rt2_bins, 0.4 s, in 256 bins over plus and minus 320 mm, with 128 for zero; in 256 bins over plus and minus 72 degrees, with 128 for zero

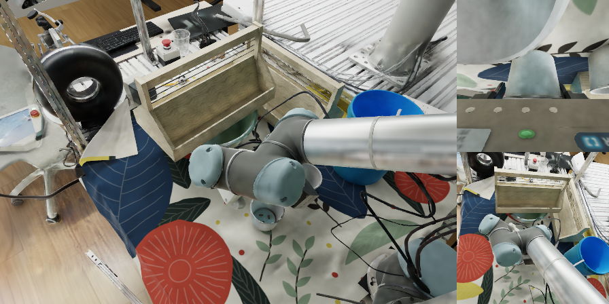R 313 -27 64, -16 -75 -65, 97 -23 2, 80. Camera 130 399 705, 47 -40 -79, -63 -77 1

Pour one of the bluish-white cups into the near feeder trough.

0 155 128 154 139 116 142 166
